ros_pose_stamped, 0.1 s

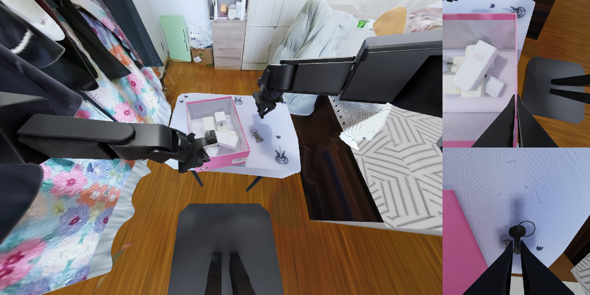R 616 -155 73, 0 -2 -100, 12 -99 2, 12. L 387 71 96, 11 -56 -82, -98 -19 0, 3. Base. Camera 220 24 472, 49 0 -87, 0 -100 0
right_pose: {position: {x: 0.6162, y: -0.1554, z: 0.0728}, orientation: {x: 0.998, y: 0.060, z: 0.001, w: 0.008}}
right_gripper: {position: 0.0121}
left_pose: {position: {x: 0.3869, y: 0.0713, z: 0.0955}, orientation: {x: 0.735, y: -0.609, z: 0.231, w: 0.189}}
left_gripper: {position: 0.0026}
base: {forward: 0.0000, left: 0.0000, turn_left: 0.000}

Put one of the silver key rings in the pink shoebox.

right_pose: {position: {x: 0.6126, y: -0.1173, z: 0.1056}, orientation: {x: 0.998, y: 0.068, z: -0.003, w: 0.005}}
right_gripper: {position: 0.0000}
left_pose: {position: {x: 0.3868, y: 0.0713, z: 0.0955}, orientation: {x: 0.735, y: -0.609, z: 0.231, w: 0.189}}
left_gripper: {position: 0.0000}
